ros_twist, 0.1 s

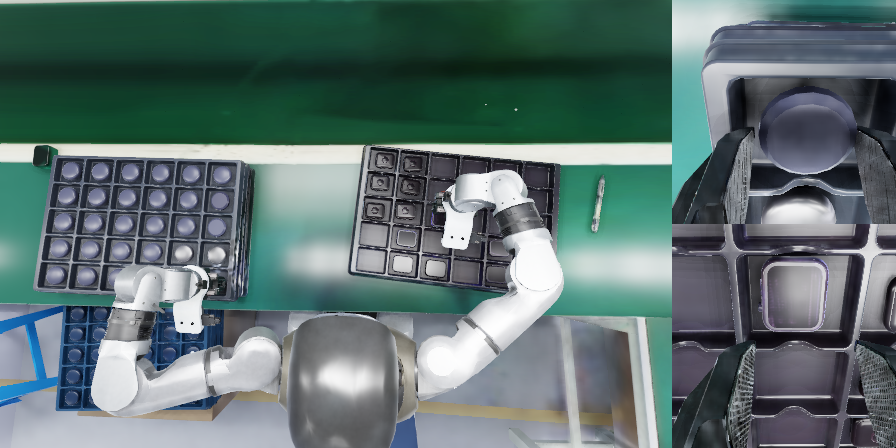R 276 -207 75, -3 1 -100, 10 100 0, 41. L 106 293 98, -2 0 -100, 2 100 0, 41. Camera 141 -2 838, 13 5 -99, 2 -100 -4

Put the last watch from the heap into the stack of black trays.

right_twist: {linear: {x: 0.000, y: 0.000, z: 0.000}, angular: {x: 0.00, y: 0.00, z: 0.00}}
right_gripper: {position: 0.041}
left_twist: {linear: {x: 0.005, y: 0.009, z: 0.012}, angular: {x: 0.03, y: -0.02, z: -0.02}}
left_gripper: {position: 0.052}
